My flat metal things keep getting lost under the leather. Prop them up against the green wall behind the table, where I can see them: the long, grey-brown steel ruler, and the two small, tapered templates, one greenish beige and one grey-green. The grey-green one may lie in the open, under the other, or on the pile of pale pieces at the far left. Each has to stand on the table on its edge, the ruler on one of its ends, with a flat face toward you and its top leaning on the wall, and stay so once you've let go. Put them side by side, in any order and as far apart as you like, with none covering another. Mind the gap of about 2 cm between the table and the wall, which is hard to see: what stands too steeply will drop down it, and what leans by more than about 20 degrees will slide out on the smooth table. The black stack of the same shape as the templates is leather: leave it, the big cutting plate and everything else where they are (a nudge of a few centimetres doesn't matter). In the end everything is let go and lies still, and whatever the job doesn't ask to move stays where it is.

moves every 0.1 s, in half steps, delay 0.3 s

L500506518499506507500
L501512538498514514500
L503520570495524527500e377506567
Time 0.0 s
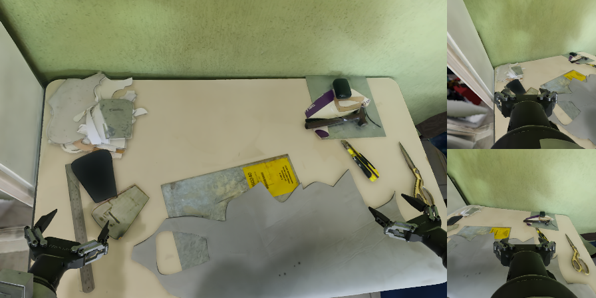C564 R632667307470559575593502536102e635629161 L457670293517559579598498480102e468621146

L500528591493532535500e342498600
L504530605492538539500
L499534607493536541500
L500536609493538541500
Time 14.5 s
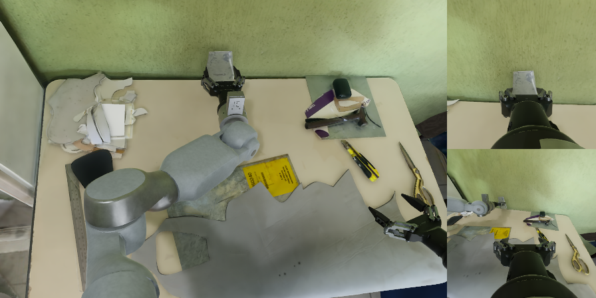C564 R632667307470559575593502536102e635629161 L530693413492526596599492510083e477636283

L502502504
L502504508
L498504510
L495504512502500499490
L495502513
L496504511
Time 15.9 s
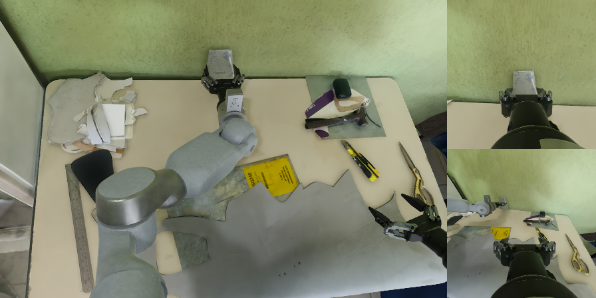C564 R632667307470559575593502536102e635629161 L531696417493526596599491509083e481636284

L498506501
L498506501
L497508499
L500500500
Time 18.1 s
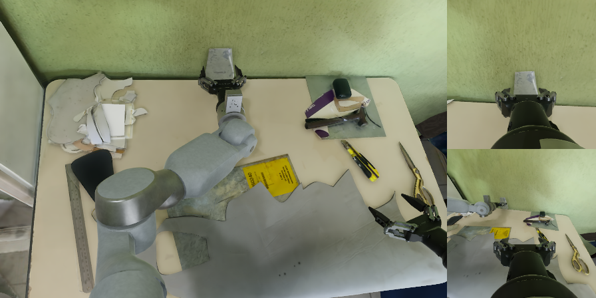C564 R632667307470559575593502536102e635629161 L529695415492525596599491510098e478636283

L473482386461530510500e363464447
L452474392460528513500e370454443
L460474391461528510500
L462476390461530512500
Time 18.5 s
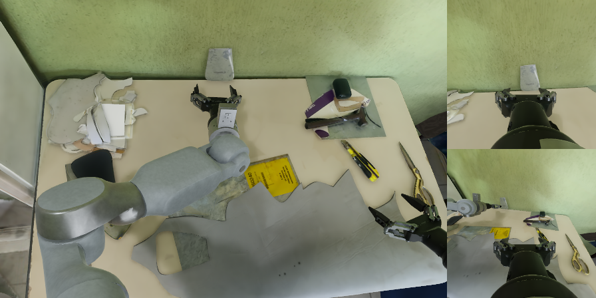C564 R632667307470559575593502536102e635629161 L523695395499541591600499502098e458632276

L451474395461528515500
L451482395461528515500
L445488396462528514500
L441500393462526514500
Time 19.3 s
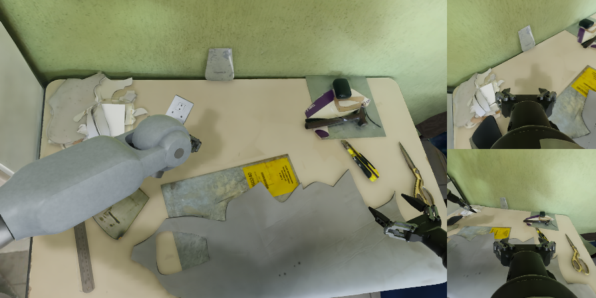C564 R632667307470559575593502536102e635629161 L499692350513587547591508460098e423602261

L428524395466522517500e531364532
L436526406469520515500
L439532416473518513500
L457540439478514511500
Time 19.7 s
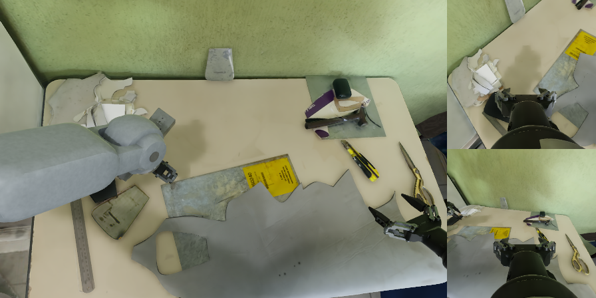C564 R632667307470559575593502536102e635629161 L486697327510597521583504444098e421573265

L467544460484510508500e539482543
L480534477491506504500e538482541
L483522488495504504500
L495508498
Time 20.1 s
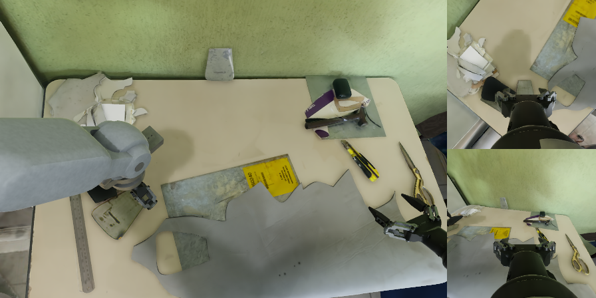C564 R632667307470559575593502536102e635629161 L477704312504600502575498434098e427561271

L498504501e512494510
Le508494507
hold
hold
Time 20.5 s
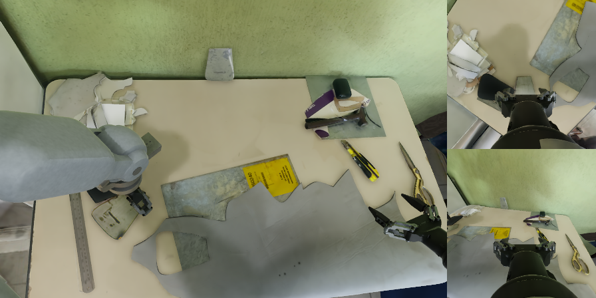C564 R632667307470559575593502536102e635629161 L474708309502600499574498432098e432559275

hold
L502504504500500500489
L503508505500498500489
L504510503500498500491e533482526
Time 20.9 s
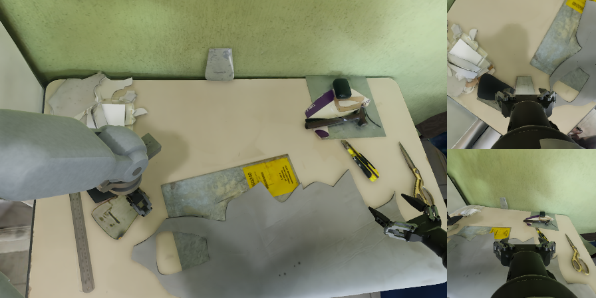C564 R632667307470559575593502536102e635629161 L474708309502600499574498432098e433558276

L502510504e544476534
L498508505
L497508504
L502510504e536486524
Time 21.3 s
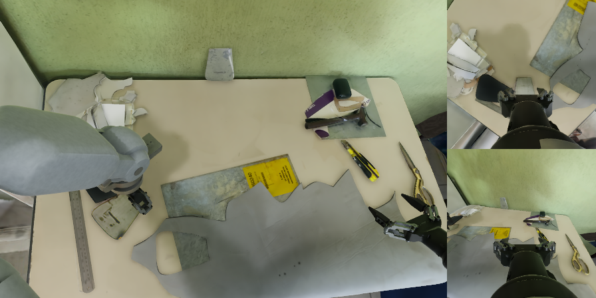C564 R632667307470559575593502536102e635629161 L475709310502600499574497433088e436557279

L504510503e547482533
L496506506
L496510502
L500512500e527496518
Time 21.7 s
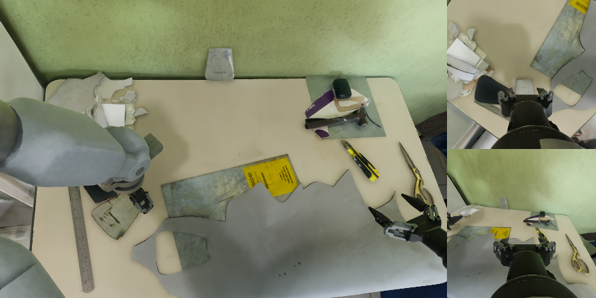C564 R632667307470559575593502536102e635629161 L476711311502600499574497433087e442555284

L501510497e533492522
L496506500
L496506502
L500506500
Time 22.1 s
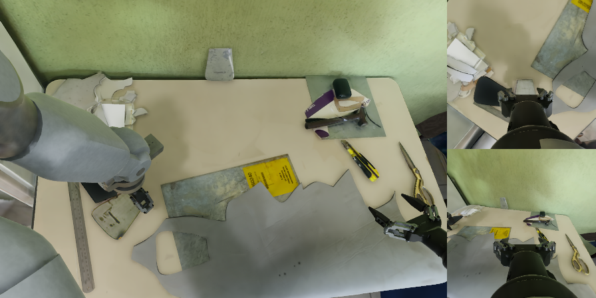C564 R632667307470559575593502536102e635629161 L476713311502600499574497433087e447554287

L501506497e521496512
L502506499e525496515
L498506501
L498506501
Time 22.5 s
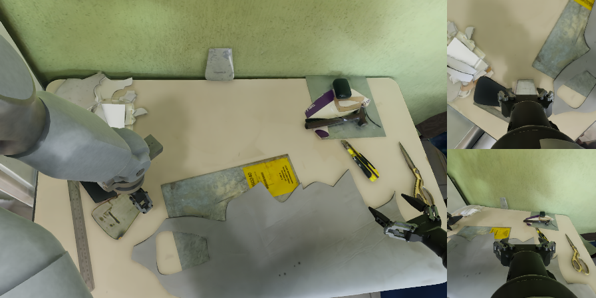C564 R632667307470559575593502536102e635629161 L475714311502600499574498433087e450553289

L500500500
hold
L500498500
hold
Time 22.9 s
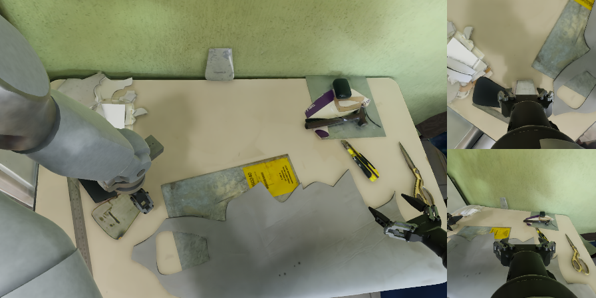C564 R632667307470559575593502536102e635629161 L475714311502600499574497433088e452553290

L500500500500500500460
L499504498500500500460
L496506502501500502460
L493508499501500502460
L491506500501500502460
L493506499501500502460
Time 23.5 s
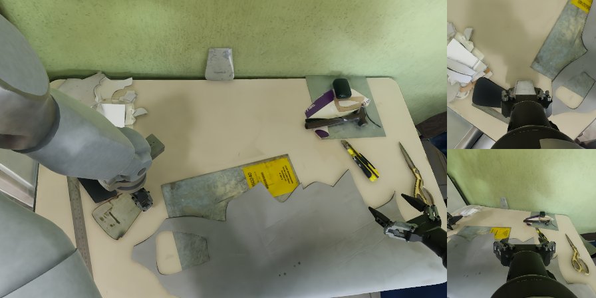C564 R632667307470559575593502536102e635629161 L476714311503600498574497433071e452552290

L493506499
L493502499
L493498499
L493494499
L500500500
L500500500
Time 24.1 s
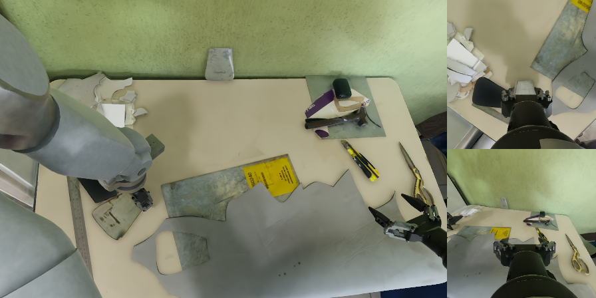C564 R632667307470559575593502536102e635629161 L476714311503600498574497433071e452552290

hold
hold
hold
hold
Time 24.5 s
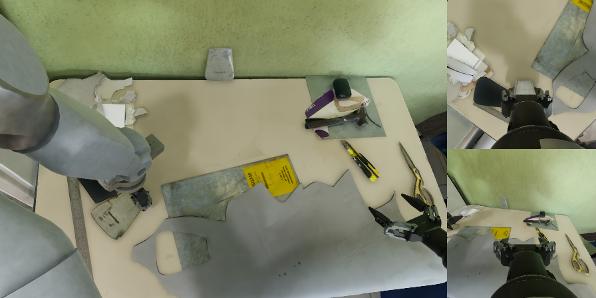C564 R632667307470559575593502536102e635629161 L476713311502600499574498433071e452552290

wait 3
L512500497
L523498493
L530492492
L525486492
L517478498
L514472502e521470498
L512472503e524468499
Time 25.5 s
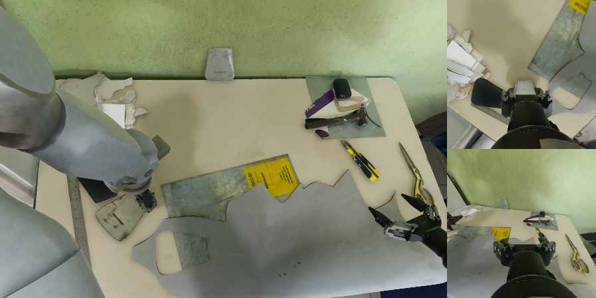C564 R632667307470559575593502536102e635629161 L479712310502600499574498433071e454551290

L510472502
L505484497
L504496498
L503502496
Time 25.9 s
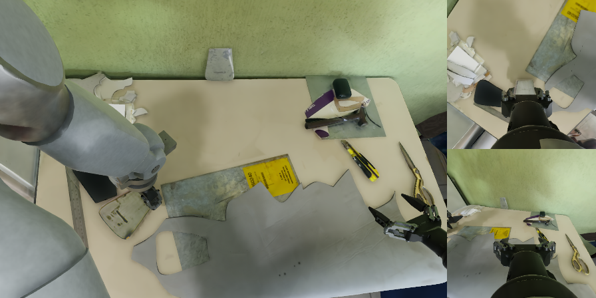C564 R632667307470559575593502536102e635629161 L482707311502600499574498433071e457546290

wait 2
L504488513507496496490
L508476530517492494490
L515456557531484490490
L519442571539478485490
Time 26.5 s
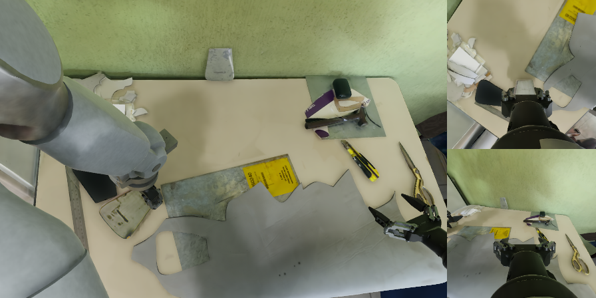C564 R632667307470559575593502536102e635629161 L482705311502600500575498433071e456544288

L522432581548476483490
L524432582548474483490
L529440582547474482490e441526466
L528446589549476483490e447546479
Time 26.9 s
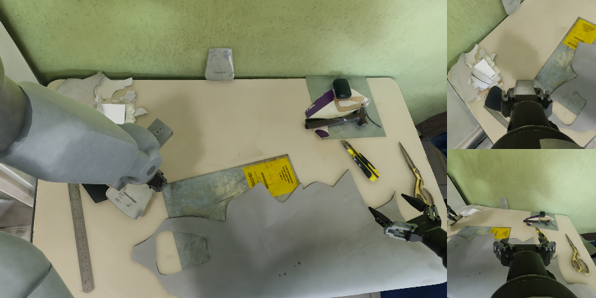C564 R632667307470559575593502536102e635629161 L485695325509596525583507444071e448541281

L527458587547476482490
L528466589547476482490
L522470596548474483490
L521474599548474483490e511596546
